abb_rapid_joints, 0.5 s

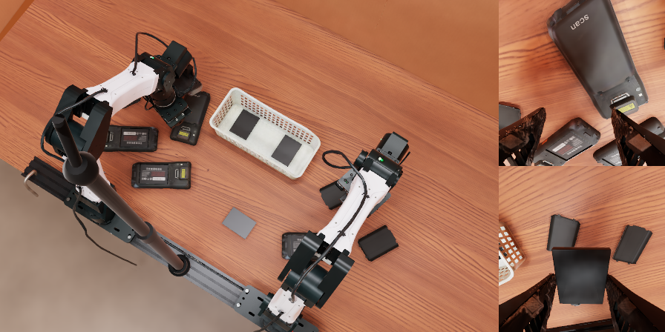R joints -3 102 83 -69 0 13, 333 -270 139, 3 -1 -100, -29 -96 0, 51. L joints 0 101 63 -51 0 17, 305 250 56, 2 0 -100, -29 -96 0, 75. Camera -54 -205 1394, 24 15 -96, 52 -85 0
T_ROB_R: MoveAbsJ [-3.1,102.1,82.9,-69.4,-0.1,13.1], vmax, fine, tool0;
T_ROB_R: g_MoveTo 51.5;
T_ROB_L: MoveAbsJ [-0.2,101.2,62.9,-50.6,-0.3,16.9], vmax, fine, tool0;
T_ROB_L: g_MoveTo 75.4;

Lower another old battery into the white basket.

T_ROB_R: MoveAbsJ [10.5,108.6,92.3,-72.1,-0.3,19.1], vmax, fine, tool0;
T_ROB_R: g_MoveTo 44.9;
T_ROB_L: MoveAbsJ [-4.3,109.6,75.8,-54.3,-0.1,-12.2], vmax, fine, tool0;
T_ROB_L: g_MoveTo 75.8;
